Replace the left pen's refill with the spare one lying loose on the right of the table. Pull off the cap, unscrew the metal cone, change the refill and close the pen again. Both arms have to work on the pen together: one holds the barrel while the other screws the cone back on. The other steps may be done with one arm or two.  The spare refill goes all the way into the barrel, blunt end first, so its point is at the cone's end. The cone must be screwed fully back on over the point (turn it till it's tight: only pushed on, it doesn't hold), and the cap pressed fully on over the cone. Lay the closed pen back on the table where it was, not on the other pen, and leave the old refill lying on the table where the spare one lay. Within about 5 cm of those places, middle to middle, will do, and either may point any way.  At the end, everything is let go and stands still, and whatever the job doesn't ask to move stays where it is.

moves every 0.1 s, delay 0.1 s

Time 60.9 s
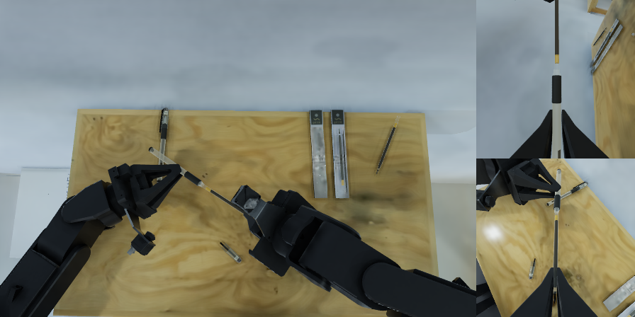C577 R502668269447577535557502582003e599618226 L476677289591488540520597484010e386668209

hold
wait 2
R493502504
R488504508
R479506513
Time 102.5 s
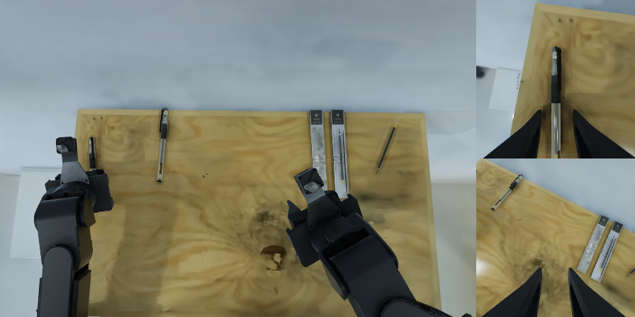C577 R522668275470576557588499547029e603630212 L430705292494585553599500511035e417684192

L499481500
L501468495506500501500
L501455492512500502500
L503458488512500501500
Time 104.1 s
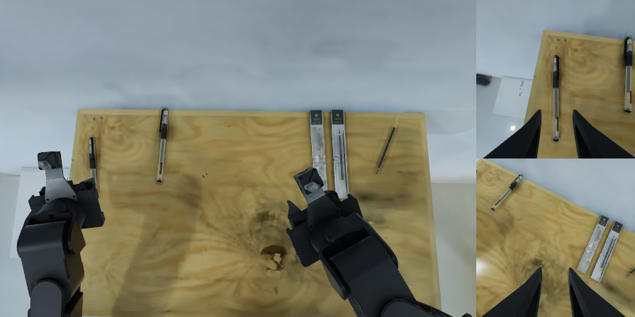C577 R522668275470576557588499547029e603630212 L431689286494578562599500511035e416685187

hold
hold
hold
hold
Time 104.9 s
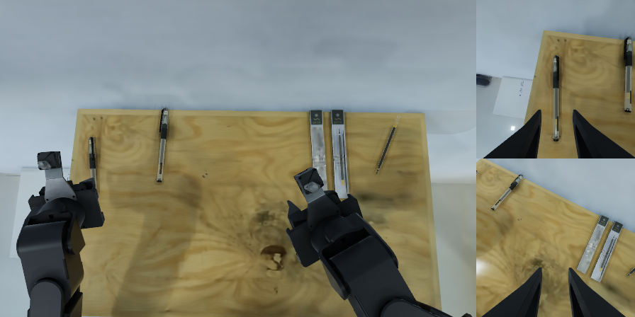C577 R522668275470576557588499547029e603630212 L431689286494578562599500511035e416685187

hold
hold
hold
hold
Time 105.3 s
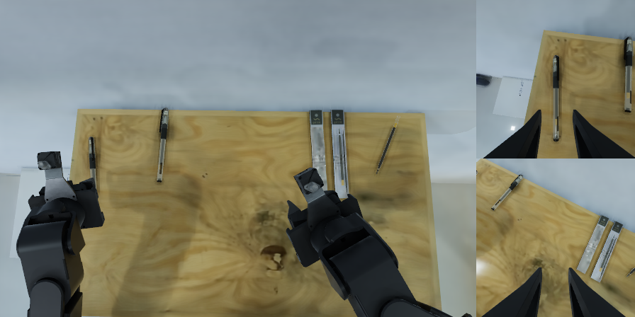C577 R522668275470576557588499547029e603630212 L431689286494578562599500511035e416685187

done
